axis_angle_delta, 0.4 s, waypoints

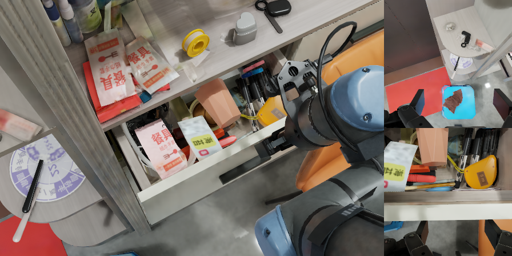R 566 -244 180, 25 9 -96, 35 -94 1, 74. L 373 370 644, 50 3 -86, 3 -100 -2, 88. Camera 304 -33 891, 40 -6 -92, -15 -99 0

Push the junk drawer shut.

right position: 2.7 1.1 0.0; rotation: 0.07 0.90 0.43 0.1; gripper: 7.5
left gripper: 8.8
